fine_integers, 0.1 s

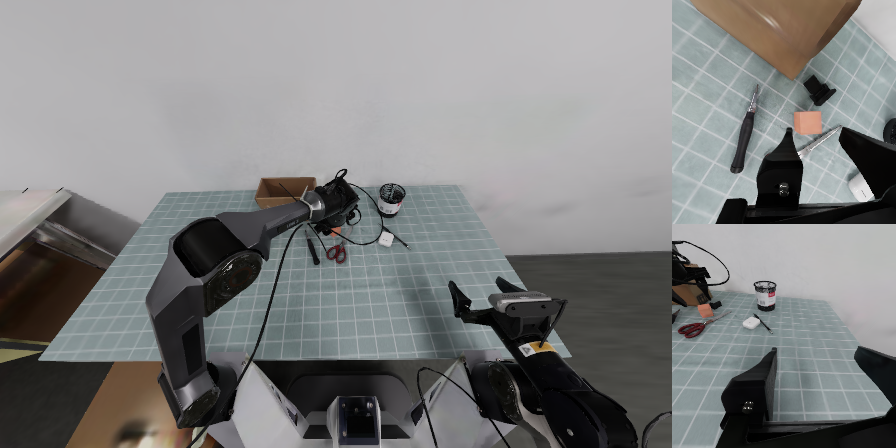R 175 -287 125, 93 1 -37, 5 -100 8, 100. L 401 41 68, 36 9 -93, 56 -82 14, 61. Camera 19 30 564, 61 1 -79, 0 -100 -2
17490,-28713,12529,25672,1282,17348,9980,40065,4126,6799,29103,9409,5914,6131

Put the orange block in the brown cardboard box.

17494,-28719,12540,25665,1289,17347,9980,40869,4366,5008,29007,9795,5913,6178
